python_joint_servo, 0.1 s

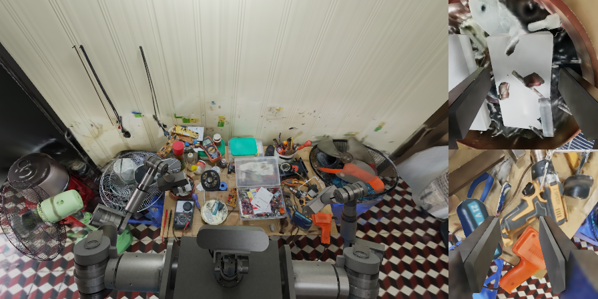R joints 129 -58 -89 -119 44 135 -20, 376 -418 206, 29 1 -96, 62 -76 18, 26. L joints 42 70 121 80 -40 -106 -46, 482 279 50, 12 -8 -99, -32 94 -11, 48. Camera -84 26 1330, 55 0 -83, 4 -100 3
right.servo_j([2.247, -1.018, -1.560, -2.070, 0.765, 2.357, -0.344])
right.gripper.move(0.026)
left.servo_j([0.734, 1.226, 2.110, 1.396, -0.702, -1.847, -0.806])
left.gripper.move(0.048)

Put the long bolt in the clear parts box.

left.servo_j([0.720, 1.226, 2.099, 1.419, -0.709, -1.876, -0.818])
left.gripper.move(0.046)
